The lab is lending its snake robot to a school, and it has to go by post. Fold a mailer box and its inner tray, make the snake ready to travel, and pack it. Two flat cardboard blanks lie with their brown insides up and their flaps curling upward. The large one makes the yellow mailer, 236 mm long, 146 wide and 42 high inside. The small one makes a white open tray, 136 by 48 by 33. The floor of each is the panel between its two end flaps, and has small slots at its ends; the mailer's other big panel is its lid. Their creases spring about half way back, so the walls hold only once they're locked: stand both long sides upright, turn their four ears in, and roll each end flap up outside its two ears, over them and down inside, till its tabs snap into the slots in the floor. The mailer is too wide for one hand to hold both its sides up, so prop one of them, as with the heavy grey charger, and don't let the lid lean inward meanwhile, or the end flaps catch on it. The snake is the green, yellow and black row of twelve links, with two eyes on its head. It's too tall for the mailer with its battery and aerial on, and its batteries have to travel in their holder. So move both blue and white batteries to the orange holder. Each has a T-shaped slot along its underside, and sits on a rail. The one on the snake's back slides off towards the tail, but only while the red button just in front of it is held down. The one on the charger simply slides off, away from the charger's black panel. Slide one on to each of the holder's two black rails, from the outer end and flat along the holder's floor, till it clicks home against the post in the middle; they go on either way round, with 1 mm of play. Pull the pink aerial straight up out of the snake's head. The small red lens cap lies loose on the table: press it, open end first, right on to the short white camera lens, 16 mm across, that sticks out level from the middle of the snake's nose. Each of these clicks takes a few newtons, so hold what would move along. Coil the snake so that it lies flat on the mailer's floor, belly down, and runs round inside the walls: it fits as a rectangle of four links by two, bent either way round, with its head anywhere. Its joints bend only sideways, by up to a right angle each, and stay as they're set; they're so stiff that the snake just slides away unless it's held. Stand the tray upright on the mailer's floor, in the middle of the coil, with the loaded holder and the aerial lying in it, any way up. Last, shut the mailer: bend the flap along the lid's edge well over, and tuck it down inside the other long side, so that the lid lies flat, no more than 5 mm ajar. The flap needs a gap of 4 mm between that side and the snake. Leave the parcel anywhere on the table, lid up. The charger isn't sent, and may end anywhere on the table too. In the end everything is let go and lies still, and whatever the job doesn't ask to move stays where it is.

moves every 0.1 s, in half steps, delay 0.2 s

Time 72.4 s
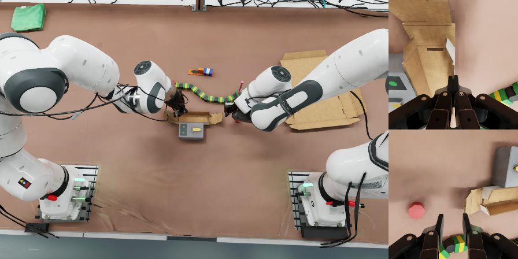C570 R539761363466594501406466503029e622614325 L489768371537593496504502600003e404623330

R480560490 L490518488
R466542492 L490518488
R454524496 L490518488
R450514500 L490518488
R450510502498502502500 L490518488
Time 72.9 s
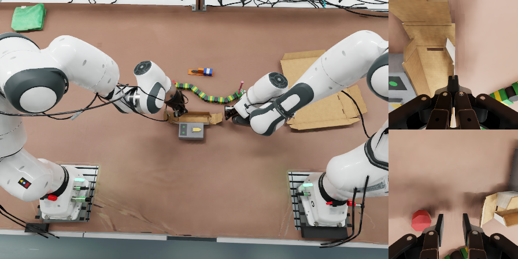C570 R539770363466594501406466502029e617618331 L489768371537593496504502600003e404623330

R452510500498504504500 L490518488
R456510498496504514500 L490518488
R458512498496504522500 L490518488
R462510498494504532500 L490518488
R464508498494504538500 L490518488
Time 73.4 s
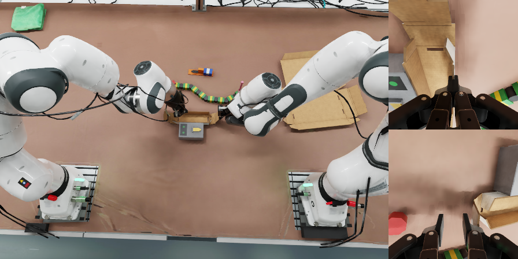C570 R530769363462592502408462500029e616622334 L489768371537593496504502600003e404623330

R470504496494502542500 L490518488
R474500494494500544500 L490518488
R474496492494500542500 L490518488
R474494490494500538500 L490518490
R470496490496502526500 L490518490
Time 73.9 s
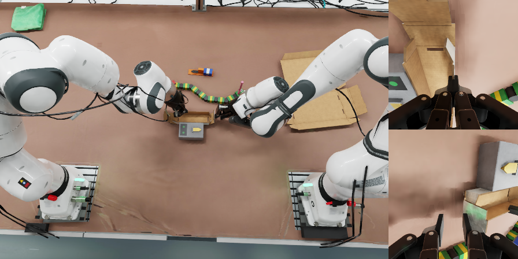C570 R526768364444583502417444501029e626631345 L489768371537593496504502600003e404623330

R468498488496500516500 L490518490
R464500488498500510500 L490518490
R462500490 L490518490
R462504494498500502500 L490518490
R460510494498500498500 L490518490
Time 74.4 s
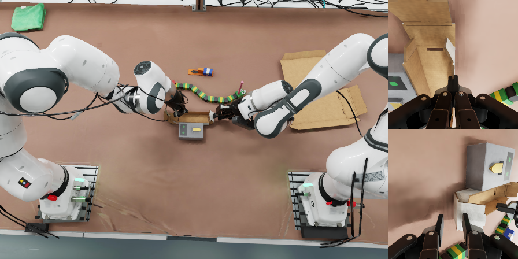C570 R523768364434575502425434502029e634641352 L489768371537593496504502600003e404623330

R466512496e458502502 L490518490
R470516496496502492500 L490518490
R476516498496504486500 L490518490
R482514500496504486500 L490518490
R488512500496504478500 L490518490
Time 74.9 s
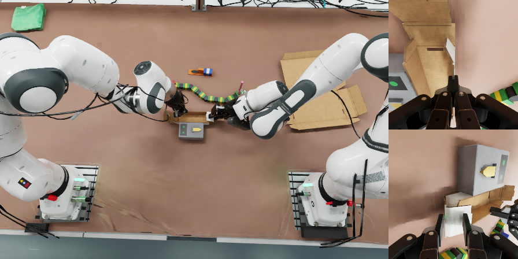C570 R518768363434575501425434500029e629640352 L489768371537593496504502600003e404623330

R492510502496504472500 L490518490
R492508502498504466500 L490518490
R494504502498504464500 L490518490
R498502502498504472500 L490518490
R500498502498504482500 L490518490
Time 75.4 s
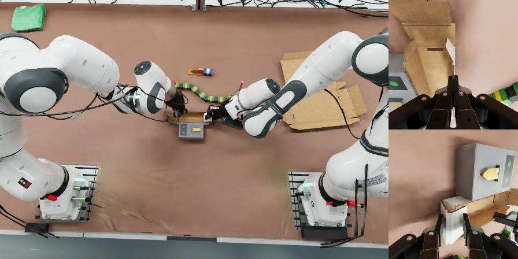C570 R515769363442581500419442501030e621636349 L489768371537593496504502600003e404623330

R502498504498506490500 L490518490
R504502504498506494500 L490518490
R504506502496506494500 L490518490
R504506502496506494500 L490518490
R504506500498504494500 L490518490
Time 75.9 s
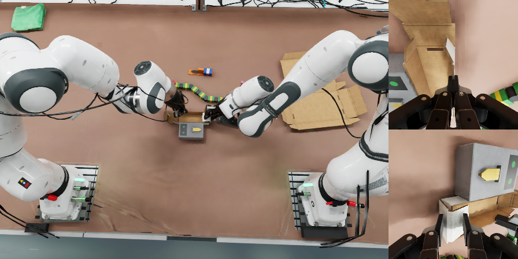C570 R514769363448585501415448500030e614630343 L489768371537593496504502600003e404623330

R504504500 L490518490
L490518490
L490518490
L490518490
L490518490
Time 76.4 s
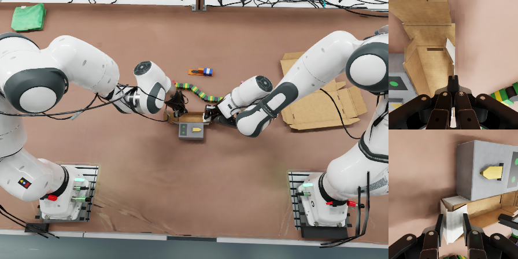C570 R515769363450587501413450502030e613630342 L489768371537593496504502600003e404623330

L490518490
L490518490
L490518490
R500498498498500492494 L490518490
R496496498498500484494 L490518490
R494496498500500476495 L490518490
R492496500502500470500 L490518490
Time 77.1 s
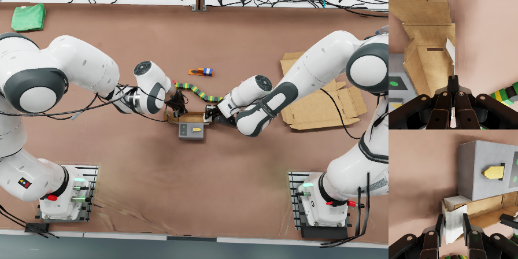C570 R515770363452588500412453503024e610628339 L489768371537593496504502600003e404623330

R492500498502500464500 L490518490
R494502498502500458500 L490518490
R496506500500500458500 L490518490
R498512500500498460500 L490518490
R500516504500498464500 L490518490
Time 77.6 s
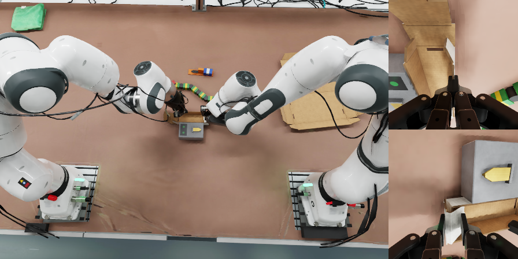C570 R515770363472596500404472504024e600622328 L489768371537593496504502600003e404623330

R504522508500496464500 L490518490
R504524510500496474500 L490518490
R504524510502496484500 L490518492
R504528510502496492500 L490518492
R506532510502496496500 L490518492
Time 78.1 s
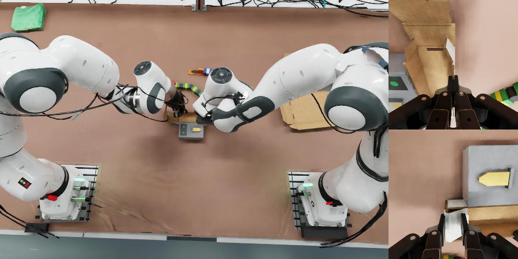C570 R514768362492600499400493505024e592621319 L489768371537593496504502600003e404623330

R506532510500494496500 L490518492
R506532510500494496500 L490518492
R504530510 L490518492
R500524508 L490518492
R498514504 L490518492
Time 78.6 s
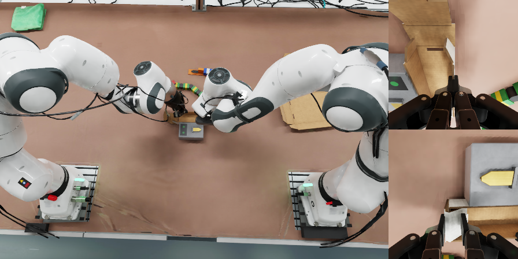C570 R515770362495600500400495503024e591622320 L489768371537593496504503600003e404623330

R500506502 L490518492
L490518492
R502494500 L490518492
R502492500 L490518492
R502494498 L490518492
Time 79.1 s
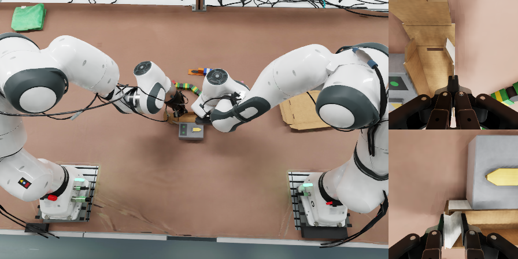C570 R515773363496600499400496503024e589624322 L489768371537593496504503600003e404623330

R502494496 L490518492
R502494496 L490518492
R502494496 L490518492
R502494496 L490518492
R502494496 L490518492
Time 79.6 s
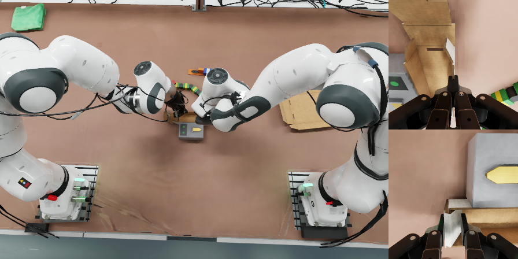C570 R515772363495600499400495503024e589624322 L489768371537593496504503600003e404623330

R502496496 L490518492
R508498496500500492476 L490518492
R514500496500500484476 L490518492
R512500496500500484478 L490518492
R502498500502502490490 L490518492
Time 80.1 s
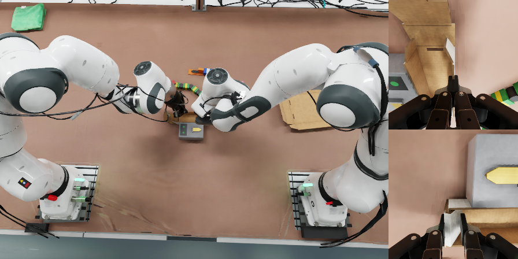C570 R516772363498600499400498502010e590624322 L489768371537593496504503600003e404623330

R500500502502502494490 L488518496
R500500504502502494490 L488518496
L488518496
L488518496
L488518496
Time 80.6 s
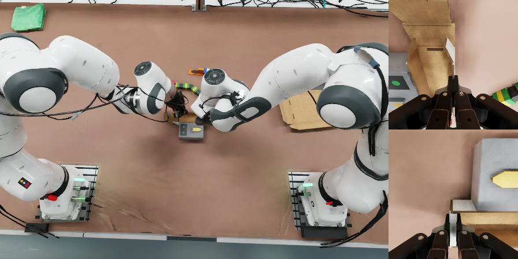C570 R516772362500600499400500502010e589624321 L490768370537593496504503600003e404623330

R498500504 L488518496
R498500504 L488518496
R498502504 L486518496
R498502504 L486518496
R498502504 L486518496
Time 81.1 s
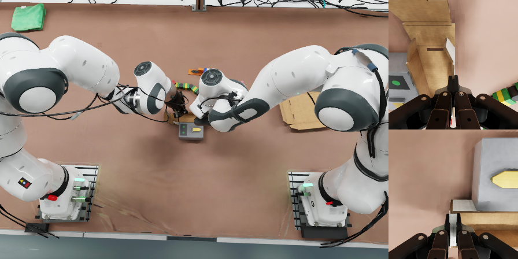C570 R517772362503600499400503503010e588624320 L490768370537593496504503600003e404623330

R498502504 L486518496
R498502504 L486518496496500502523
R498502504 L486518496496500502523
R498502504 L486518496496500502523
L494512506500500500511
R500506498 L504476514
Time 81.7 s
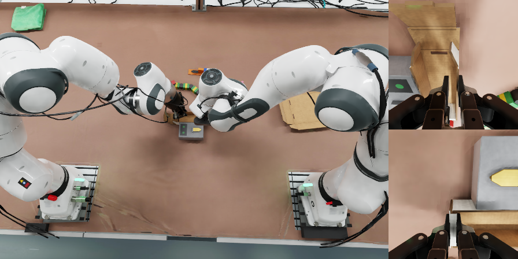C570 R516772363503600500400503503010e588624320 L488770368536593495504504600020e404623330

R500506496 L508446516
R500506496 L508430514
R500506496 L508418514
R500504496 L494422508504498502500
R498504498 L480434500504496506500
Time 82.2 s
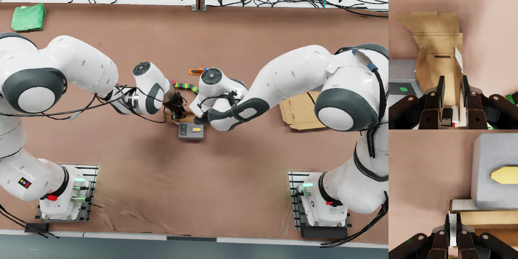C570 R516772363503600500400503503010e588624320 L488767368536593493505505600026e403622328

R498502498 L464450490506496512500
L456462486508496514500
L458466486508496512500
L470468492506496508500
L474472496506496506500
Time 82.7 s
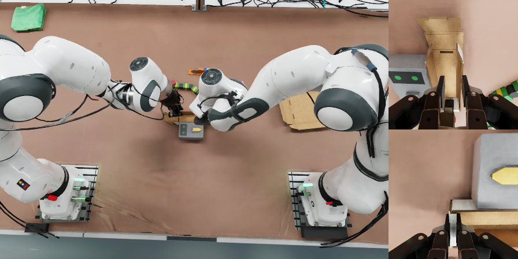C570 R516772363503600500400503503010e588624321 L484762367532594494504505600026e401617323

L478474500506496506500
L478476500508496508500
L480476500508498506500
L482474500508498506500
L482474500508498506500
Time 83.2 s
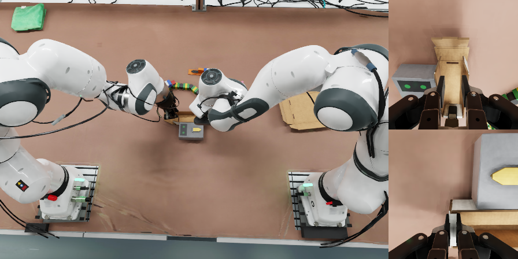C570 R516772363503600500400503503010e588624321 L478762365528596495503504600026e400615319

L486474502508496504500
L492472504506496502500
L498472506506498502500
L502472510506498500500
L502472510506498500500
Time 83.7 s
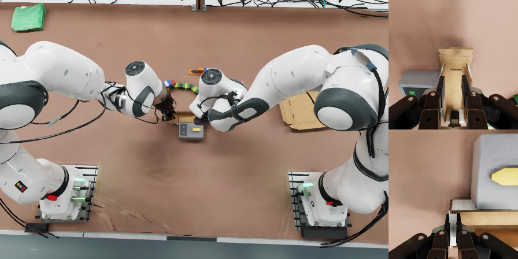C570 R516772363502600499400502503010e588624321 L476762364526596496502504600026e399614318

L502472508506498500500
L502476506506498500500
L500482502
L498492500
hold
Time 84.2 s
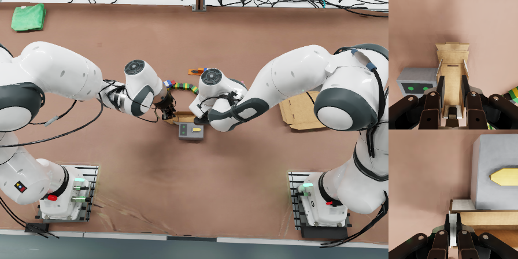C570 R516772363502600499400502503010e588624321 L476759365526597498502501600026e399613316

L498504502
L500506504
L504504504
L504504504
L504504502
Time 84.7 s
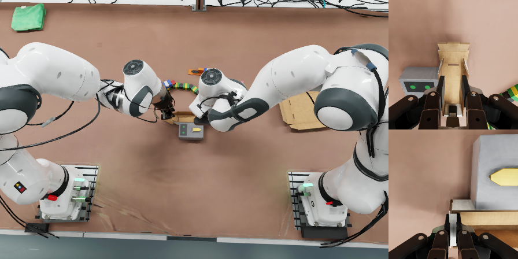C570 R516772363502600499400502503009e588624321 L476758365526597499502501600026e398612315

L504504502
L504504502
L504504502
L504504502
L504518500500500500539
L502532498500500500539
L502544498500500500538
L504548496498500500525
L506546496498502500512
L508532500
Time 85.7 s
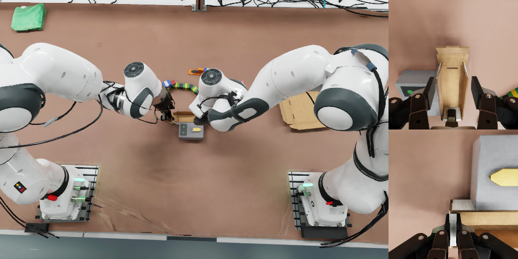C570 R516772363502600499400502503009e588624321 L475763364525597500501500600064e400614317

L510524504
L512518506
L512518506
L512520506
L512522506
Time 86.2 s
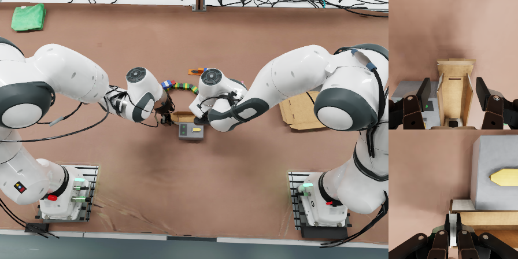C570 R516772363502600499400502503009e588624321 L474768364524597500501500600064e402616320

L512520506
L512516506
L512510506
L512506506
L510502506
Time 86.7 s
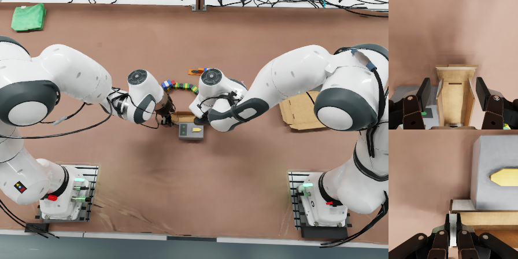C570 R516772363502600499400502503009e588624321 L474770364524597500502500600064e404618321

L510502506
L508502504
L506502502
L504502500
hold
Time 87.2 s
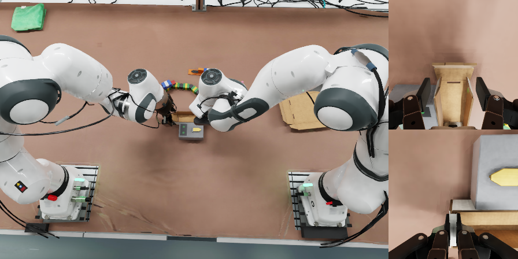C570 R516772363502600499400502503009e588624321 L476771364525597499502500600064e404618322

hold
hold
hold
L498498498500500500460
L498498498500500500460
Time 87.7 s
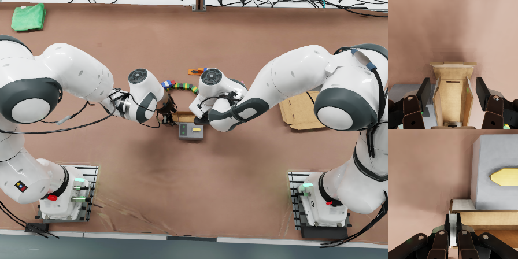C570 R516772363502600499400502503009e588624321 L476771364526597499502501600064e404619323

L498498498500500500460
L498498498500500500468
L500498498500500500484
L500498498500500500491
hold
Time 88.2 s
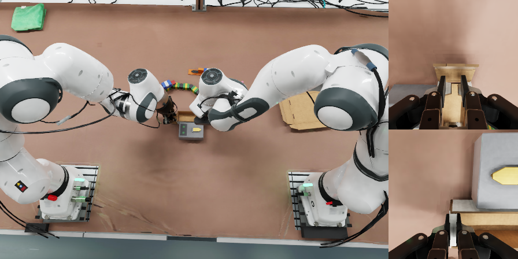C570 R516772363502600499400502503009e588624321 L476771365526597499502501600020e404619323

hold
hold
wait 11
L498498500500500500515
L498498500500500500515
L498472500500500500515
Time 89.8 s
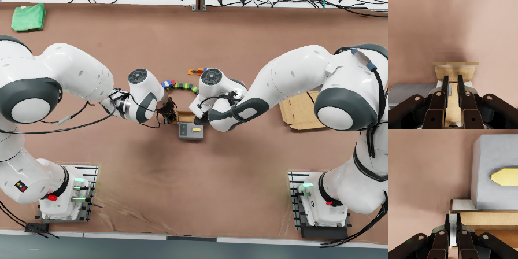C570 R516772363502600500400502503009e588624321 L476771364526597499502501600015e404618323

L498444500
L494430500502504500500
L490426500504508500500
L482438498510522500500
L470454496514536502500
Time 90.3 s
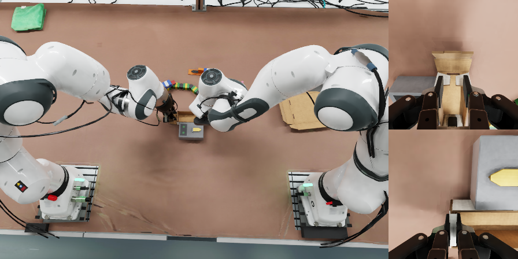C570 R516772363502600500400502503009e588624321 L477764365527596498503501600030e401616320

L464470496516546502500
L460480498518552502500
L460486500518554500500
L462492502518554500500
L464494502518552500500
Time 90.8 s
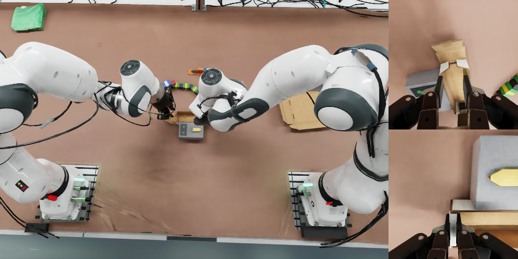C570 R516772363502600500400502503009e588624321 L474757364528596499529492595030e396611315

L468494502518550498500
L470496502518550498500
L470496502518550498500
L470498504520550498500
L470500504520550496500
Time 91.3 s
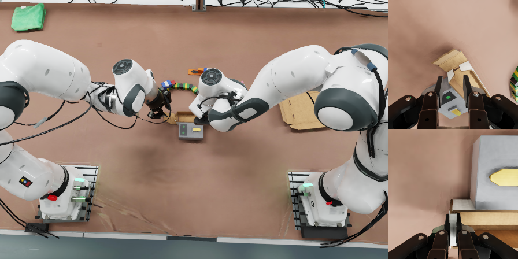C570 R516772363502600500400502503009e588624321 L469757364529596499559483579030e392610315

L472502504520550496500
L470504504520550498500
L472504504520550498500
L472504504520550498500
L472504504520550498500
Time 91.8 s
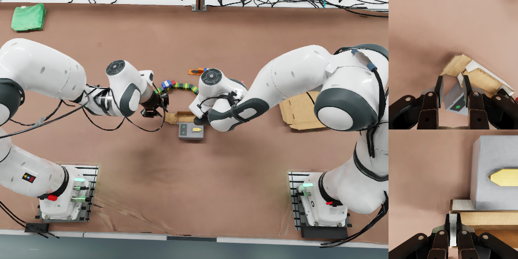C570 R516772363502600500400502503009e588624321 L465758365531595499579475556030e390609316

L472504506520550498500
L474504506518548498500
L476504506518546498500
L482504504514534498500
L484506504512530498500
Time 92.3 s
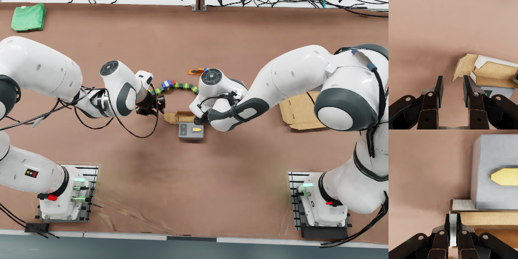C570 R516772363502600500400502503009e588624321 L460759365533594498592468522030e388609317

L486510504512528498500
L486514504512528498500
L488514506510522498500
L494514506508514500500
L498512506504506500500
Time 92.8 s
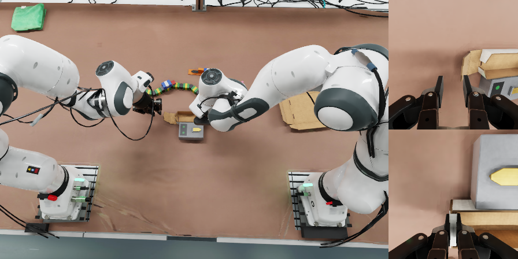C570 R516772363502600500400502503009e588624321 L458759365534594498594466502030e386609317

L502510504
L504510504
L504510504
L504510504
L502508504
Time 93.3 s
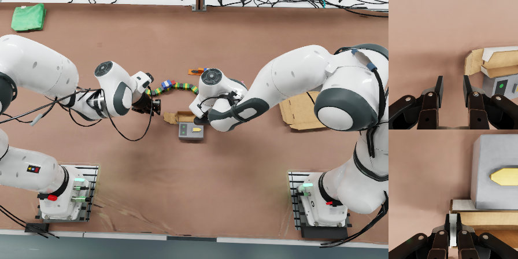C570 R516772363502600500400502503009e588624321 L457760365534594498594466500030e386609318

L502506504
L504502504
L504498504
L506496504
L504496504
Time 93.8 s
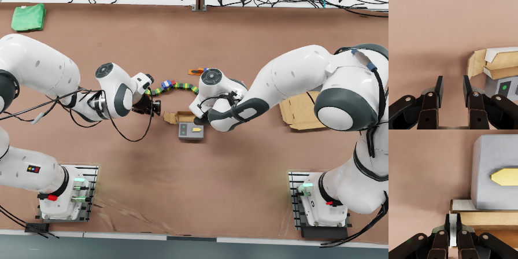C570 R516772363502600500400502503009e588624321 L457761365534594499594466499030e386610319

L504498504
hold
hold
hold
hold
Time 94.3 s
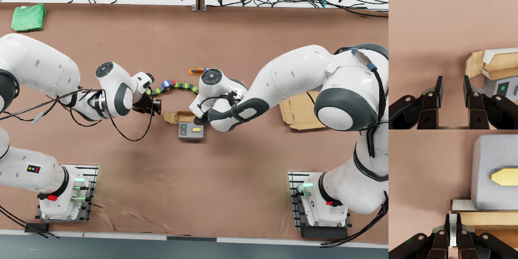C570 R516772363502600500400502503009e588624321 L457761366534594499594466499030e386610320

L500522498500502500500
L498544500
L500560500
L502572502
L516556502
L528536502
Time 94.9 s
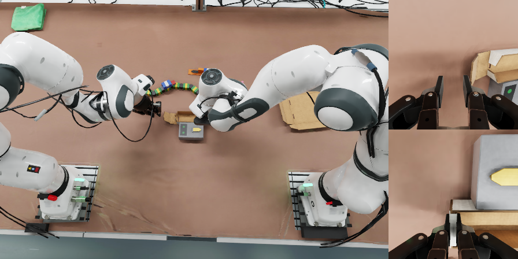C570 R516772363502600500400502503009e588624321 L457767365533594499594467498030e387613325

L536516504
L538504504
L538498502504502498500
L538496500
L536496500502498488500
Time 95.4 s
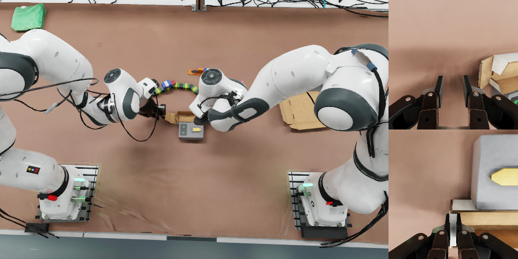C570 R516772363502600500400502503009e588624321 L463772365535594497594465497030e388619334

L534498500500498480500
L532498500500498470500
L524500502498498464500
L518498500496496460500
L518496494494498458500
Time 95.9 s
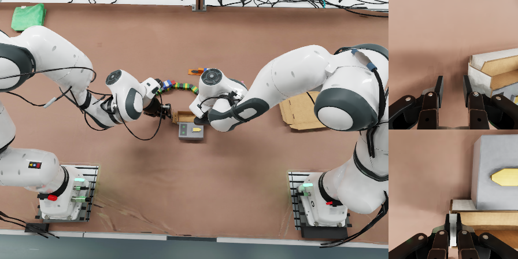C570 R516772363502600499400502503009e588624321 L469769366546589499589454496030e380625343

L520496486496500462500
L520496480496500466500
L522498474498502478500
L524500470498502488500
L526500470
